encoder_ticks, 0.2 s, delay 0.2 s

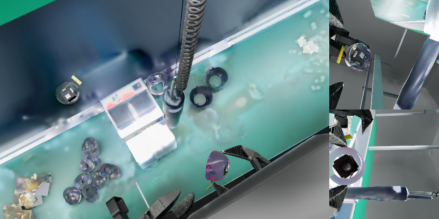R joints 48 -18 15 -86 0 -62 19, 144 -71 216, 74 67 4, 67 -74 0, 70. L joints 25 25 -14 -89 77 63 -56, 123 -3 198, 25 -94 24, 29 30 91, 94. Camera 168 50 948, 20 -11 -97, -48 -88 0
2595,1843,2219,1070,2043,1341,2266,70,2336,2330,1888,1041,2923,2760,1410,94

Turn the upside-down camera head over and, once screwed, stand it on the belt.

2595,1843,2219,1070,2043,1341,2266,47,2332,2283,1889,1017,2954,2769,1492,95
